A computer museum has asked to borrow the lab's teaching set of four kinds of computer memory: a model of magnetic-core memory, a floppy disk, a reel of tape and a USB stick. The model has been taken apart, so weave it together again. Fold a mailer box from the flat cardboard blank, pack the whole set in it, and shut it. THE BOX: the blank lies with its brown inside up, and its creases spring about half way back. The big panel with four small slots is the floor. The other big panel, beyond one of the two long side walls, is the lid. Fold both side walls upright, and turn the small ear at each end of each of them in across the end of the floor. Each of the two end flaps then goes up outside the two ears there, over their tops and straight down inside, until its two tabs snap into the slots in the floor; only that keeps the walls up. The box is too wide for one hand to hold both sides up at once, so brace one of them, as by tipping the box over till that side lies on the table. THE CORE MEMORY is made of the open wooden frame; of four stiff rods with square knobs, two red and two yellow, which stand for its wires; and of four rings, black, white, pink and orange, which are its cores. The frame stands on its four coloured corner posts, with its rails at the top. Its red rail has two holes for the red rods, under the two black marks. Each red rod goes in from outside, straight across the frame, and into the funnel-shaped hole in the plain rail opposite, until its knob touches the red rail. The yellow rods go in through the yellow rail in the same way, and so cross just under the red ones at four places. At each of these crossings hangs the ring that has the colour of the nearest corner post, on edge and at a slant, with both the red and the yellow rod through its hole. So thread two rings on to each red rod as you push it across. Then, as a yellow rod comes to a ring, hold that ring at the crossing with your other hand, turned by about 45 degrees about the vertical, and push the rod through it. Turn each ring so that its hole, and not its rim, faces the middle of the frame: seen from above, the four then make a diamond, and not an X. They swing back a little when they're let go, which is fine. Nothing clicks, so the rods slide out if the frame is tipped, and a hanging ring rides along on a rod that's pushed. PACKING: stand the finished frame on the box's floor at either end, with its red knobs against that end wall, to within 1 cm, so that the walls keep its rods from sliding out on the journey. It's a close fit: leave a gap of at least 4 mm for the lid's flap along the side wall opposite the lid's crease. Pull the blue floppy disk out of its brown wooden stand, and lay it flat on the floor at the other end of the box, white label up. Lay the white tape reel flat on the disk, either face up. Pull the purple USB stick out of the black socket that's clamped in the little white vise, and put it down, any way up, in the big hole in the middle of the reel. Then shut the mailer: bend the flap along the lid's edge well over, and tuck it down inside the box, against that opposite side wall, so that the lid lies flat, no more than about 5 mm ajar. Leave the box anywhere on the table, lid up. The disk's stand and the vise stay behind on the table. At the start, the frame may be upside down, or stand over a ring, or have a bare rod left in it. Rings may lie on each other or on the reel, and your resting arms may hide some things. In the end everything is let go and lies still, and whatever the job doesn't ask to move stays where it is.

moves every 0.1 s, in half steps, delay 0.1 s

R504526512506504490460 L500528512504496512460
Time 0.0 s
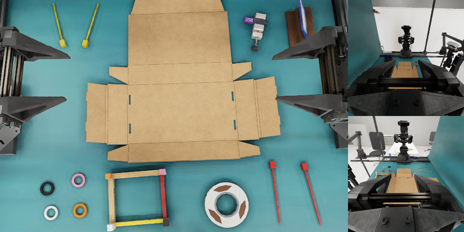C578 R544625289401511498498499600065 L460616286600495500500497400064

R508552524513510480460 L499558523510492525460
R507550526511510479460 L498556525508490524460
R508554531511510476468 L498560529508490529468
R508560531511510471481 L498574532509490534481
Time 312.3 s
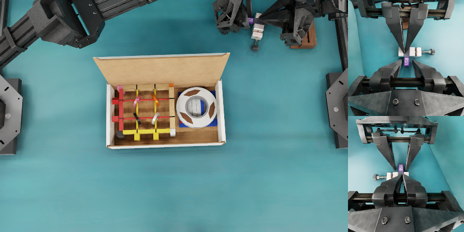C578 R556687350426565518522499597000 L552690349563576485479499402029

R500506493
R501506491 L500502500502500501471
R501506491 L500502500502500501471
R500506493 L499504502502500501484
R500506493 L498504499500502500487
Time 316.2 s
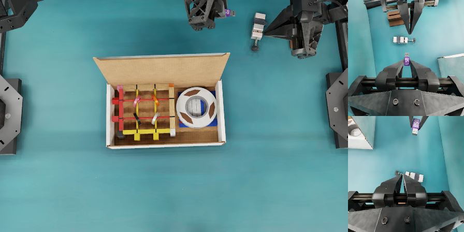C578 R556678334432573505496490599000 L531663340557582495486504401014

R497484472509484494500 L476468463505500508490
R496484465510482492500 L470464462505498508490
R496482457511476490500 L463452458504496509490
R495484471508482495500 L476470466503498507490
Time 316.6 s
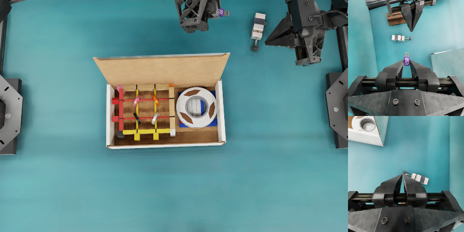C578 R556677327436577500483485597000 L525654335555584499487507401014

R497486472509484494500 L475472465505498508490
R497484467509482494500 L469468464505496510490
R495482456511476490500 L463456458505498510490
R495486471508484495500 L476474466504500509490
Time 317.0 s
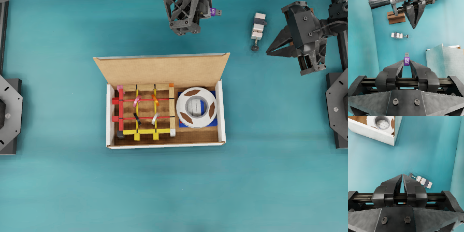C578 R556675320440580496470482594000 L519644329552585502490509401014

R495484471509482494500 L478476464504498509490
R495484466509482494500 L473476457504496509490
R493482455510476492500 L468464449505496510490
R492484471508482495500 L478480460505498508490
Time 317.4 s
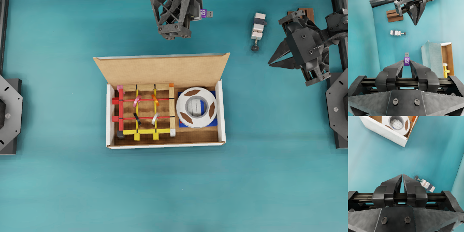C578 R557674312446584492457481588000 L514636323549587505492511401014

R490482475508484495500 L482488453504498509490
R490478470510482495500 L480494445505496510490
R485474460513476494500 L476488430507496511490
R483474475511482498500 L489496443505500510490
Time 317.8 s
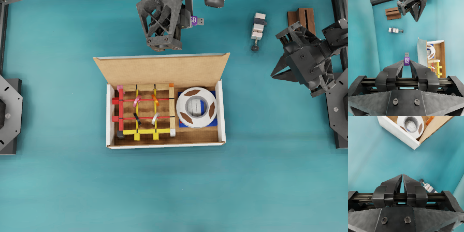C578 R558674305453588489445481581000 L509629315546588509494513401014

R484476476509484496500 L493506441505500510490
R483472470509482496500 L492512438505496510490
R482470460510476495500 L491510425505494510490
R483474475508482498500 L496514438506498509490
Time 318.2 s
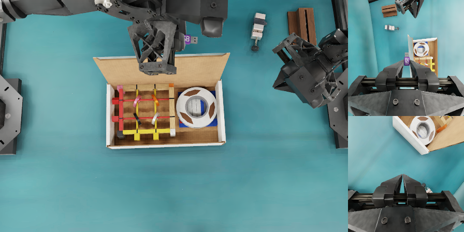C578 R558673298460591488434481572000 L506627304543590512496515401014

R481474474508482498500 L500528441505498510490
R481474467508482498500 L499538438507496511490
R480472454509476496500 L499546426509496513490
R482476469506484499500 L503540443507500511490
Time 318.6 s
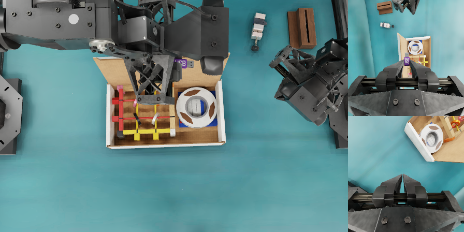C578 R558671292467594488424481562000 L504627294540591515498517401014

R480474471507484497500 L510564461507498511490
R482474465508482495500 L516590479509494513490
R482474453509476494500 L519604477510494514490
R482474450509474494500 L522608483509498515490
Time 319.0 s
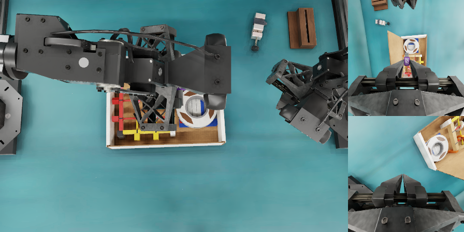C578 R558670286473595488417483553000 L504632287537591517499519402014

R482474450509476494500 L524610496509498515490
R482474450509476494500 L524610511510496514490
R482476465507484497500 L517586511508496510490
R482476465506484499500 L518586513508496510490
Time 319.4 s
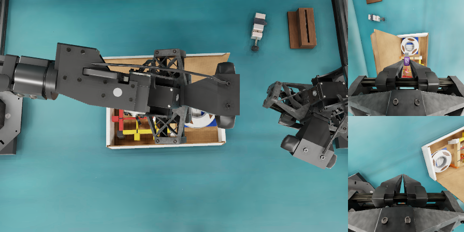C578 R559668277482598491407487535000 L508647285531593521500523403014

R482476460505482496500 L519592519508494510490
R483474449506478494500 L521608523509494513490
R481476462504484498500 L513586520507496511490
R481478459505482496500 L513580517507496511490
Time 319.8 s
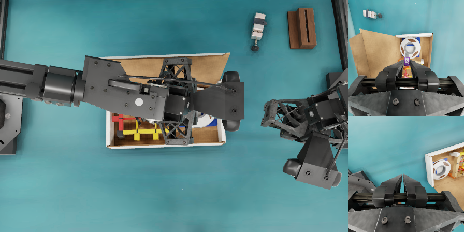C578 R559666270489599493403491523000 L510659287528593524501525403014

R483476456506482494500 L513576517508496510490
R483474452506480494500 L514578519508496510490
R484478462504486498500 L512562515507496507490
R483478468503488499500 L509548513506498506490
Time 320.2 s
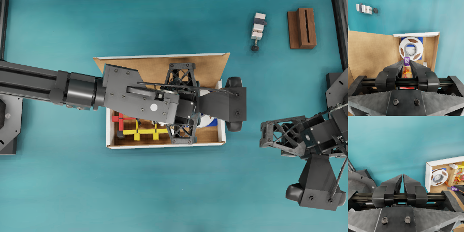C578 R559665264495600497401496510000 L511668289523593527502527404014

R483478470503490499500 L511536509
R485480471501490498500 L511532509
R484482473500492500500 L509530508
R484482476499492502500 L507530507
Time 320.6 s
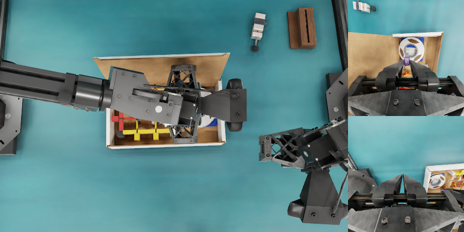C578 R559664260499600500400499503000 L512671290522593528502528404014

R484480476499492502500 L509530508504498505490
R484480476499492502500 L507532507504498505490
R484480476499492502500 L507528507504498505490
R486482481498494503500 L507522507
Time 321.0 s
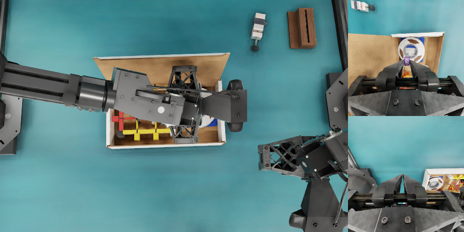C578 R559663257501600502400501499000 L512673290522594528502528404014

R484484488 L507520507
R485484490 L507520507
R485484493 L507522507
R485484490497500505500 L504514505
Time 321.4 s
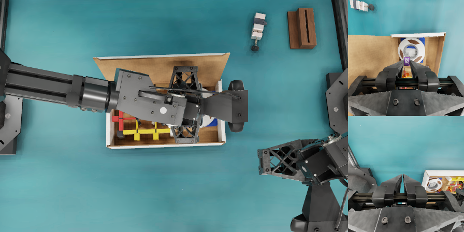C578 R559663256502600503400502496000 L513674291521594529502529404014

R484484492497500505500 L503508502
R489488495 L502504501
R495494497
R497496498
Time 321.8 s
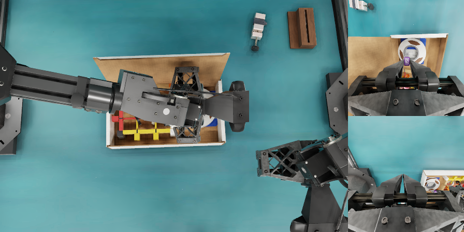C578 R557661255501600502400501496000 L513676291520593530502530405014

R498496499
hold
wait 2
L500520500500498500490
L500536500
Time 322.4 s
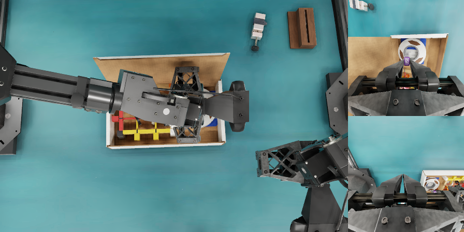C578 R557661255500600501400500496000 L513676291520593530502530405014

L497534501
L494532501
L493534500
L492530502
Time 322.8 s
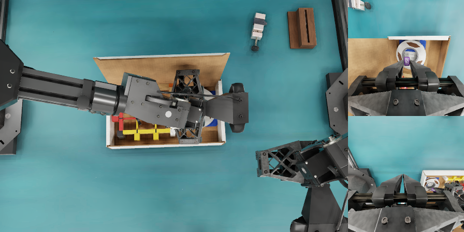C578 R557661255500600501400500496000 L514680291521593530503530405014

L494526501
L494524501
L494524501
L496520502
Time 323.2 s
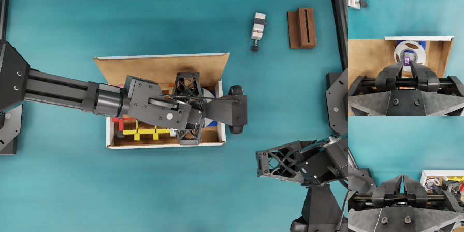C578 R557661255500600501400500496000 L515684291521593530503530405014

L499520502
L501518503
L503514502
L503508502
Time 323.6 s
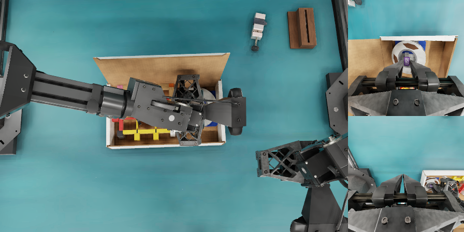C578 R557661255500600501400500496000 L514687291520593530503530405014

hold
hold
hold
hold
L501500498499500497514
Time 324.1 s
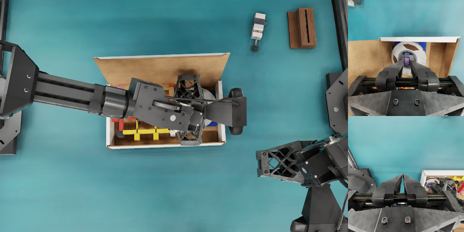C578 R557661255500600501400500496000 L515688292520593530503530405014

L501500498499500497506
hold
L497500498
L497500498
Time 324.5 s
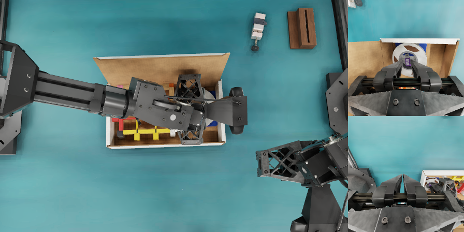C578 R557661255500600501400500496000 L516688292521593530503530405020

L497500498
L497500498
L497486498
L497472498
L499448494
L503426488
L507404481
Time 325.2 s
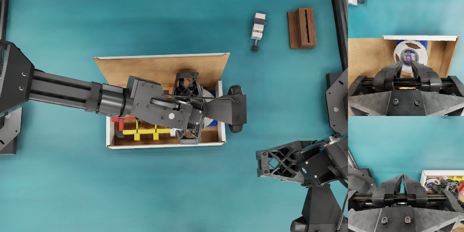C578 R557661255500600501400500496000 L514686292519593530504530405019

L510390473
L509420478
L509454486
L509480494
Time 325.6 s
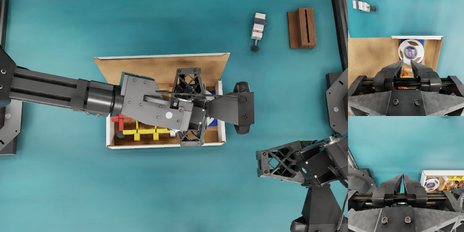C578 R557661255500600501400500496000 L514672289519593530504530405019

L509484496
L509484496
L508484495
L508488495
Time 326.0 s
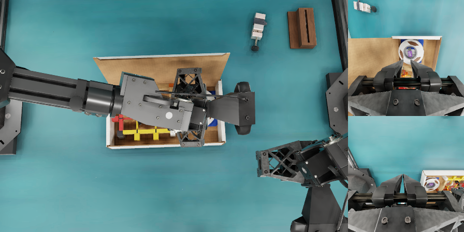C578 R557661255500600501400500496000 L514671289519593530504530405019

L506490499
L504494498
hold
hold
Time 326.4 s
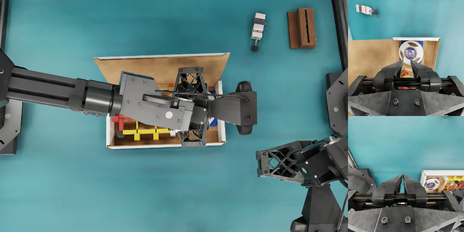C578 R557661255500600501400500496000 L515669289521593530504530405019

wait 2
L492474495497500505500
L483446489493500507500
L479424484489498507500
L485440490491498504500
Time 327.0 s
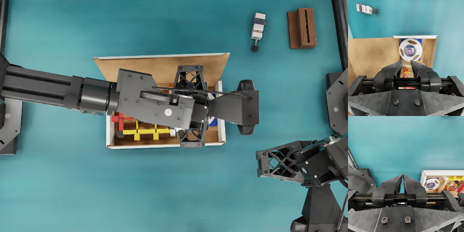C578 R557661255500600501400500496000 L514663287518594528502528404019

L484442492490498505500
L482436491489498507500
L479424489489498507500
L484442495492498505500
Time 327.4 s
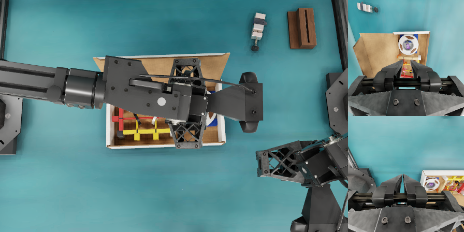C578 R557661255500600501400500496000 L511652284515597521502521402019

L482442505491498506500
L478436512489496507500
L473424521489496507500
L481448519492496505500
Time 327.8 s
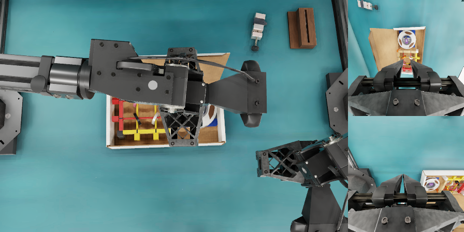C578 R557661255500600501400500496000 L507640283511598516501516401019

L480464539491496506500
L475472558489498507500
L471468576487496509500
L480478558491494506500
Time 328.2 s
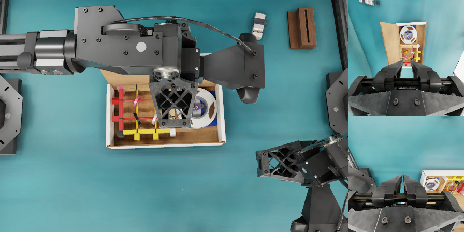C578 R557661255500600501400500496000 L503632289507599510500510401019

L483492560491494506500
L483504565489498507500
L478506579487498509500
L484506570491494506500
